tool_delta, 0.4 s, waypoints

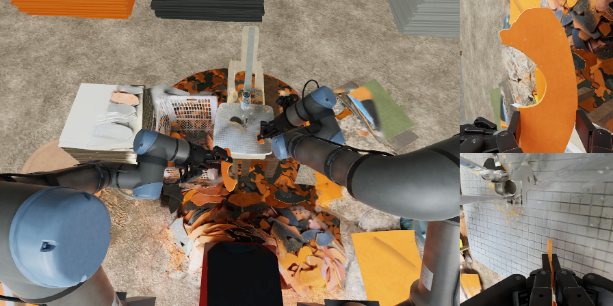R 123 870 519, -57 82 1, 82 57 -3, 3. L -18 824 384, 74 66 8, -66 75 -7, 57. Camera 897, 0 89 46, 100 0 0

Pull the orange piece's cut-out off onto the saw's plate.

R499495483500500500567 L500500500500500500489
